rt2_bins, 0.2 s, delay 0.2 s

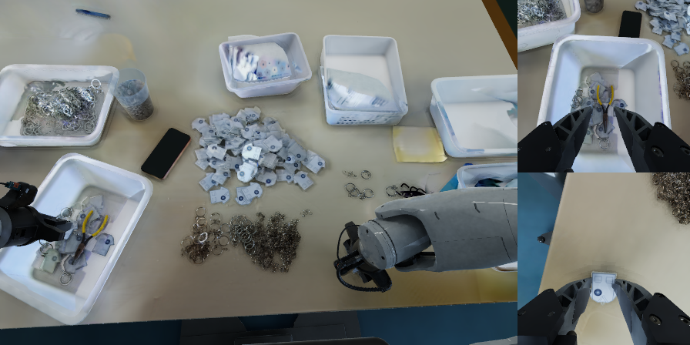R 226 -217 21, 1 0 -100, 94 34 1, 35. L 320 425 124, 35 -13 -93, -33 -94 0, 33. Camera 95 17 799, 43 -2 -90, -5 -100 0

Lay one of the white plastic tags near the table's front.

0 128 128 128 128 128 128 99 128 128 128 128 128 128 144
